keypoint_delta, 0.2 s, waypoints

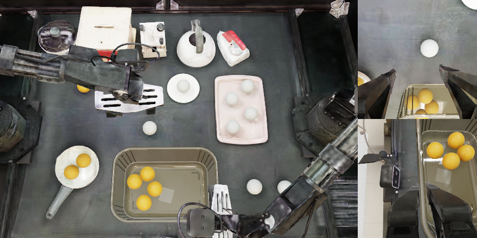R 29 743 34, -71 70 4, -2 -8 100, 7. L -104 725 294, -3 99 14, 100 2 9, 56. Camera 867, 1 93 35, 100 -1 0

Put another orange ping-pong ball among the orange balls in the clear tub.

R500502501501499507502500493 L481526567502498511495500498
